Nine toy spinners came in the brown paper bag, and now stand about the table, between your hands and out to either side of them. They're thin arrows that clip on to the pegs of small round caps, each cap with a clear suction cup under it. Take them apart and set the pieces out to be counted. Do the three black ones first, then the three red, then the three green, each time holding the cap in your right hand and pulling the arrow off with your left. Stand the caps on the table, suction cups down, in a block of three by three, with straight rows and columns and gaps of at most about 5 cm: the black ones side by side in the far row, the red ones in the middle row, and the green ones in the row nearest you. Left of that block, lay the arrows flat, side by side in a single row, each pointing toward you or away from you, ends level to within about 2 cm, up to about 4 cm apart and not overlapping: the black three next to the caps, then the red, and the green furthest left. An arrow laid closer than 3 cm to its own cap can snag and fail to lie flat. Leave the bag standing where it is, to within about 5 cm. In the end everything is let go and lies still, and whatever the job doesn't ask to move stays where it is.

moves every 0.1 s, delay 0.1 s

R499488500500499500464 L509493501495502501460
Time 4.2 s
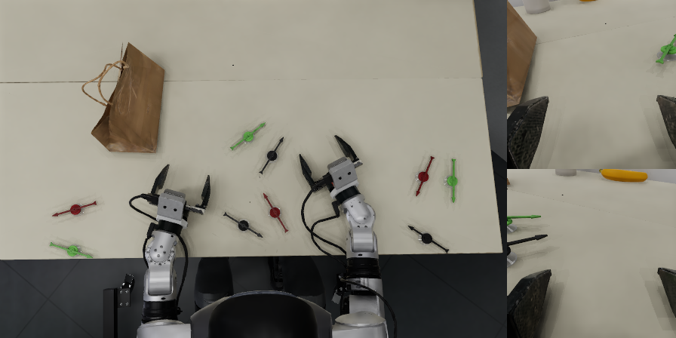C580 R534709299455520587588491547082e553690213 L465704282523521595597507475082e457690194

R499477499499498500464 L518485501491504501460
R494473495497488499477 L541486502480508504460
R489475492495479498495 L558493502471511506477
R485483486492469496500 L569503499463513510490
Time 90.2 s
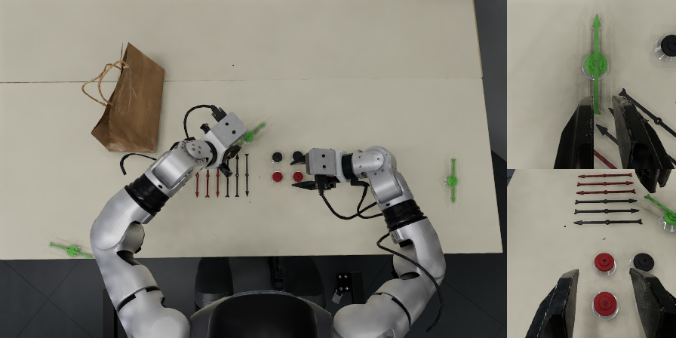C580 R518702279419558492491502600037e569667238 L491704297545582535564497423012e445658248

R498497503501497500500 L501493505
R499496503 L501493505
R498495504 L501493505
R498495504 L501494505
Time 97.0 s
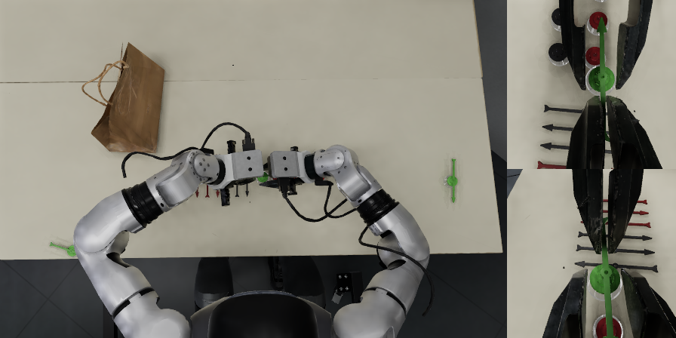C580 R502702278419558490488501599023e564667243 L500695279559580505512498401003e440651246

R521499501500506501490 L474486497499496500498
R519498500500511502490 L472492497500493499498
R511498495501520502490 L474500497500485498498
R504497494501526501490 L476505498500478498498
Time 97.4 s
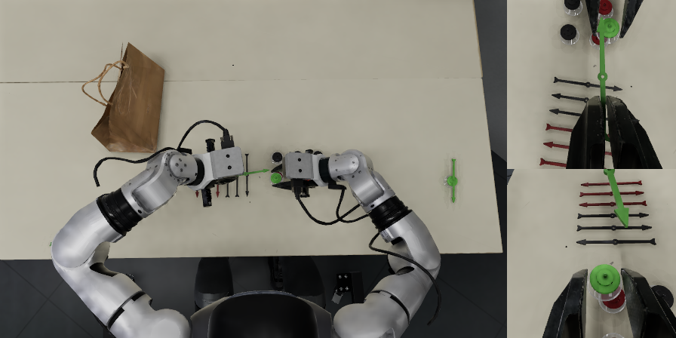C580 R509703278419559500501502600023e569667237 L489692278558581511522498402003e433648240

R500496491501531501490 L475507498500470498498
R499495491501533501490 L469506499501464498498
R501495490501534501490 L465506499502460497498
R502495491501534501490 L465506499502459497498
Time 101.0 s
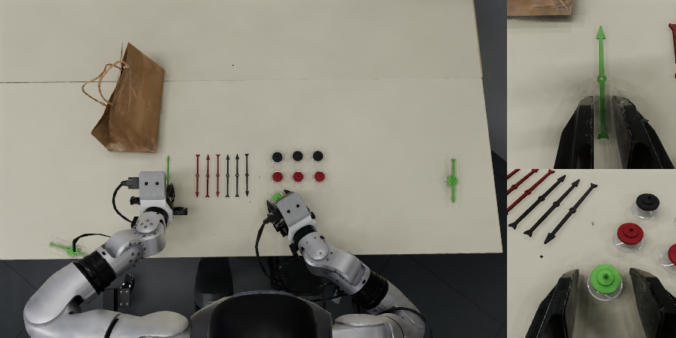C580 R512712270457558569585500553037e567682211 L452711276499577564600500501012e423654218

R524472496500504500500 L510473495500511499500
R541477499500507500500 L520477498499521498500
R564486504500512500500 L530483501498532499500
R571487509501514502500 L533486501497539500500
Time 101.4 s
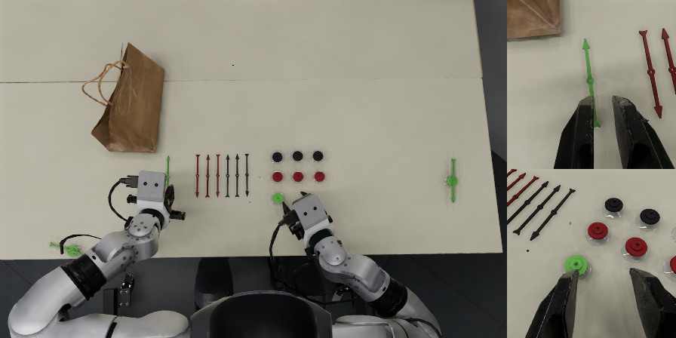C580 R525705269464561571588499547037e573675207 L457703275513577562598499481012e423648218

R579489513503515502500 L533489501498543501500
R582489517504516502500 L531491500497543502500
R584490517505517501500 L531492500498543503500
R586490516504517500500 L530492501498542504500
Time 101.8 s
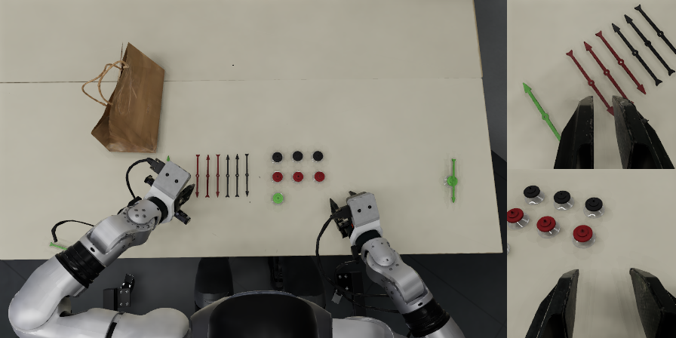C580 R552704271475560576595501530037e579664197 L470698276544577546574497433012e424647224

R588492514503517500500 L527494500498541504500
R590493512502517499500 L526493501498541504500
R590494510502517500500 L521495502499536504500
R590495509502517499500 L519497502499531503500
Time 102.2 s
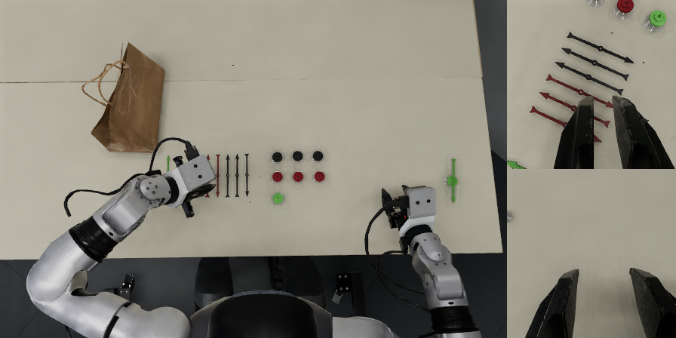C580 R580704275489560579599501513037e580661197 L481695276559579518533497406012e428650233

R581496508502516499500 L513499502500522502500
R572498504501515499500 L509500503500515501500
R553505500499511499500 L504499503501507501500
R540509498499508499500 L504498503501503500500
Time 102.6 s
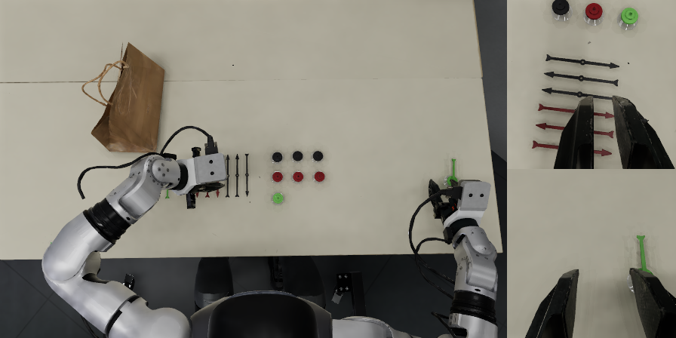C580 R602704279501558581600502498037e581661203 L485696276559580504512496401012e431651238

R524506497499505499500 L503496503
R515502497500503499500 L503495503
R508498498 L503495503
R507496500 L503495503
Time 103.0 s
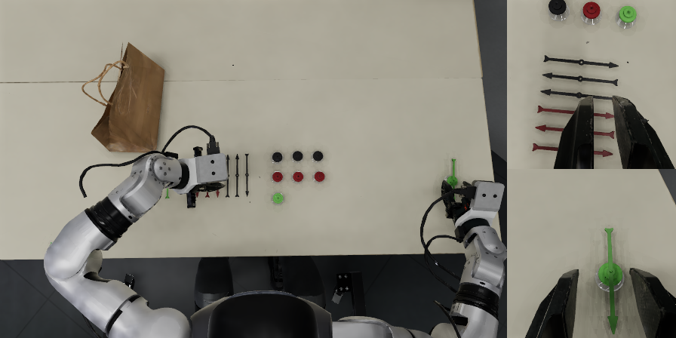C580 R607706278503559581600501495037e581662205 L485696276559580504512496401012e432651238

R506496500 L502496503
R506496500 L501497502
R505496501 L501498501
R504496501
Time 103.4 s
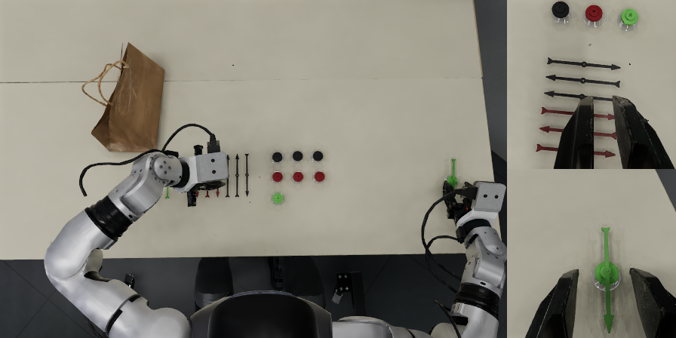C580 R607706278504559581600501494037e581662206 L485695276559580504512497401012e432650239

R502497501
R501498500
hold
hold
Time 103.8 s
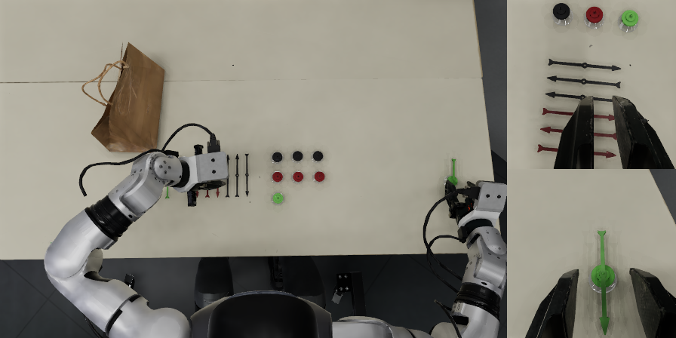C580 R608705278505558581600501494037e581662206 L485695276560580505512497401012e432650239

hold
hold
R500509504 L500500500500500500522
R500518508 L500500500500500500522
R500523507499501500500 L500500500500500500512
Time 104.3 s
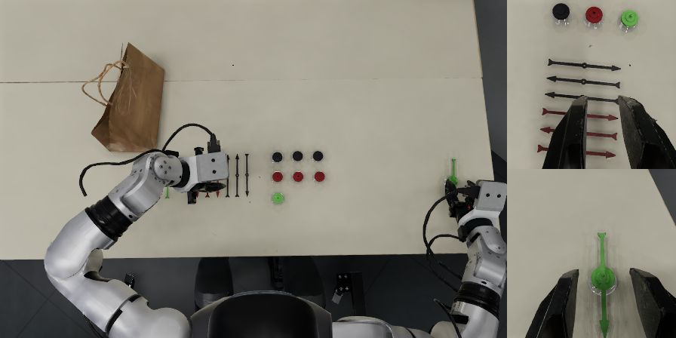C580 R608706281504557582600501494037e580663207 L485695276560580504512497401033e432650239

R500524502497502500500
R500515500
R500509500
R499505499
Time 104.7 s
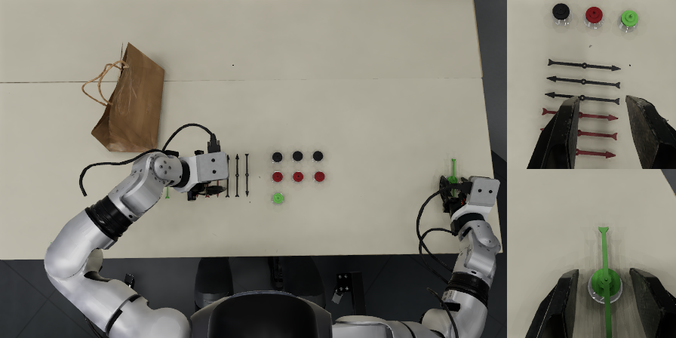C580 R608711281506558581600500492037e579666210 L485695276560580504512497401033e432650239

R498503500
R498503500
R497503500
R498502500
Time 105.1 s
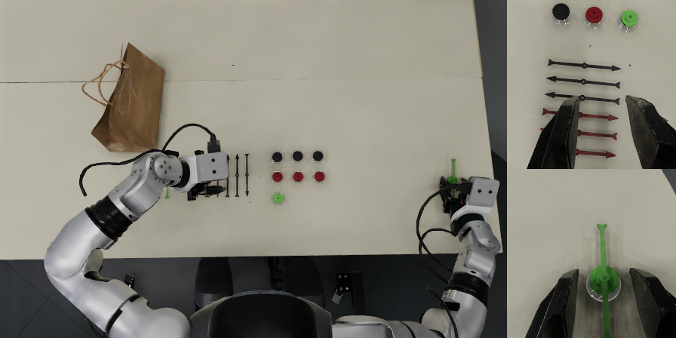C580 R608712281506559581600500492037e579667210 L485695276560580504512497401033e432650239

hold
hold
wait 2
R500500501500499500462
R500500501500499500462
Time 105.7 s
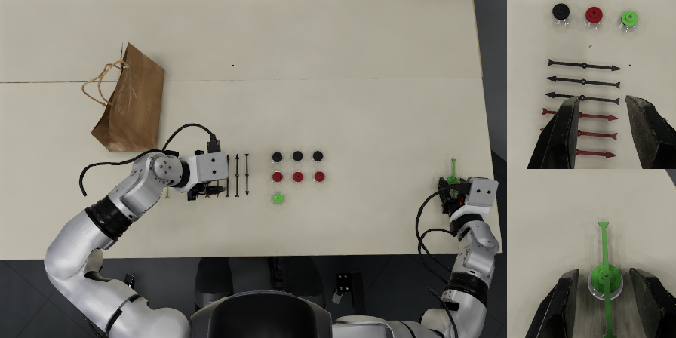C580 R608712281506559581600501493024e579667210 L485695276560580504512497401033e432650239

R501501500500500500476
R501500499500500500478
R500500499500500500478
R500500499500500500478
R500487499
R499474500
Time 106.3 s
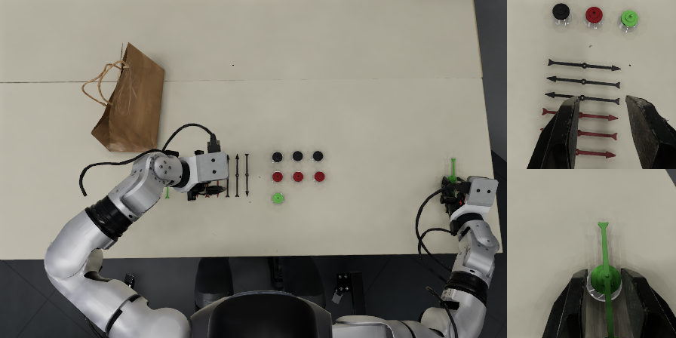C580 R608712281505559581600500494023e580665210 L485695276560580504512497401033e432650239

R482468502501492501490
R465469505502484501490
R442479505502472501490
R426484506502464501490
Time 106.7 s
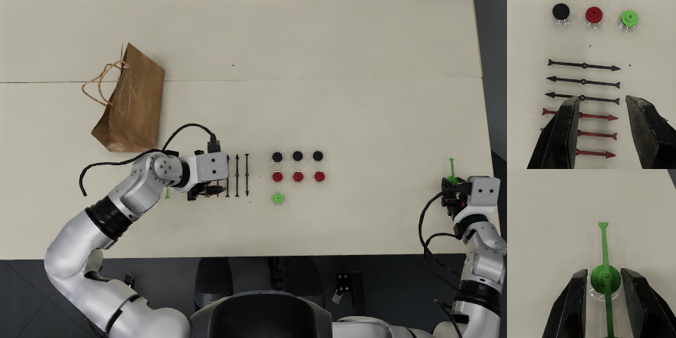C580 R599703280493560580600500509023e581661206 L485695276560580504512497401033e432650239

R418490505502460501490
R417494502501459500490
R417498500500459500490
R417498499500459500490
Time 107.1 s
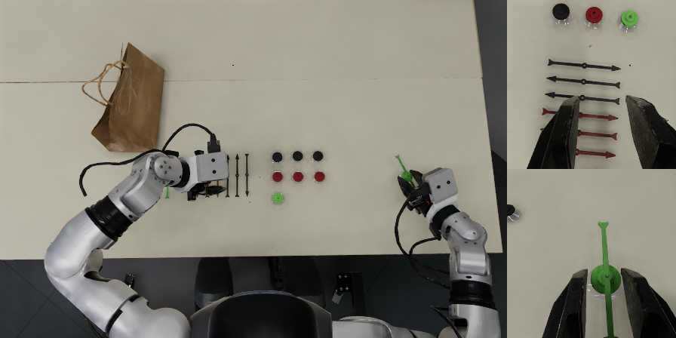C580 R570700282455558568584501554023e582659208 L485695276560580504512497401033e432650239

R418500497499459500490
R419502494499459500490
R420504493498459500490
R420506491497459499490
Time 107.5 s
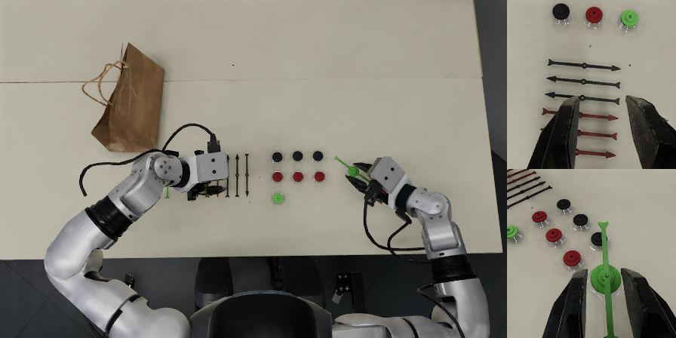C580 R541698282427555540548499588023e579662219 L485695276560580504512497401033e432651239

R423506491497460498490 L511502501
R426508491497461497490 L522503503
R437510492497468497490 L534507504
R447511494497474497490 L538511504
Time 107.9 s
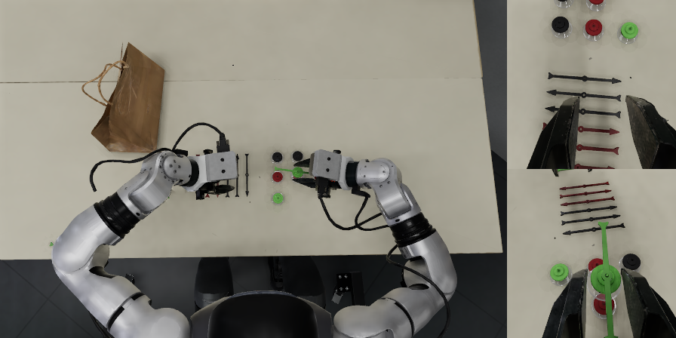C580 R513698280417556502502499600023e571667235 L493695277560580504510498401033e436652242

R464513495498485498490 L529515503
R474513497500492499490 L518515503
R487508499 L505510503
R492501501 L501506501
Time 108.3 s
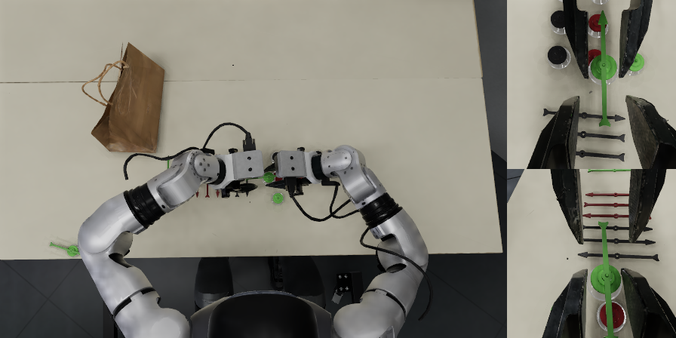C580 R503703277419558489488502599023e563669242 L502699278560580504511497401033e442655247

R496497502 L498504500
R496496502 L498503500
R496496502 L498503500
R496496502 L499502499
